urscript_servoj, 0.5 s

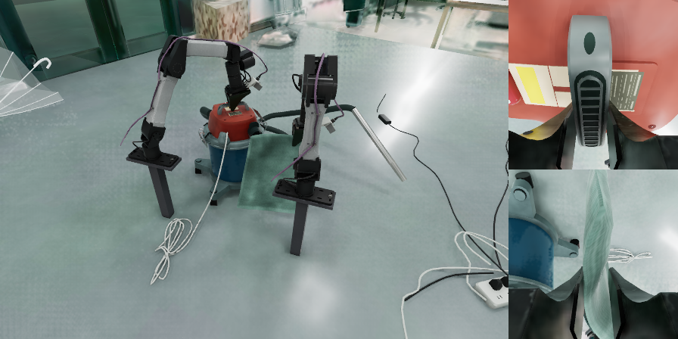R joints 13 90 59 -68 -1 85, 210 -222 401, -14 -2 -99, -94 -31 14, 23. L joints -32 118 105 -69 4 20, 336 99 441, 8 -13 -99, -80 -60 2, 28. Camera -770 -395 1040, 74 26 -62, 33 -94 0
servoj([0.2288, 1.5676, 1.0379, -1.1792, -0.0115, 1.4783]) # right
rq_move(188) # right
servoj([-0.5576, 2.0601, 1.8382, -1.2119, 0.0735, 0.3567]) # left
rq_move(173) # left

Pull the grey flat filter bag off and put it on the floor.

servoj([-0.1305, 1.4780, 1.0542, -1.2148, 0.0327, 1.1087]) # right
rq_move(255) # right
servoj([-0.5571, 2.0519, 1.8339, -1.2035, 0.0641, 0.3555]) # left
rq_move(255) # left
